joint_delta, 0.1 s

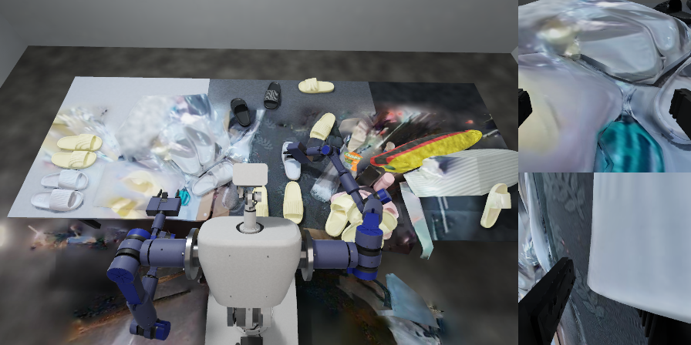R joints -1 64 48 -62 82 57 27, 670 -199 64, 32 65 -68, -22 -65 -73, 31. L joints 72 92 -80 -124 23 29 -16, 383 437 143, 94 1 -35, 0 -100 -2, 82. Camera -183 -27 1412, 48 0 -88, 1 -100 1

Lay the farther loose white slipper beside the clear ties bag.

R499501500501500499499505
